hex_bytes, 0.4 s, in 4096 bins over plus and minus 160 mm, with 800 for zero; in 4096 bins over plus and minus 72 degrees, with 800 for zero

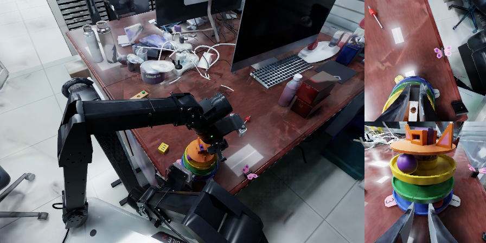R 25 634 301, 56 27 78, 81 0 -58, 25. L 130 541 360, 49 86 13, 23 1 -97, 18. Camera 654, 0 75 66, 100 0 0

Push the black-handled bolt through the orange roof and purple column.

7FE7FA7FD8018017FCB9C8177E1819800800800FFF
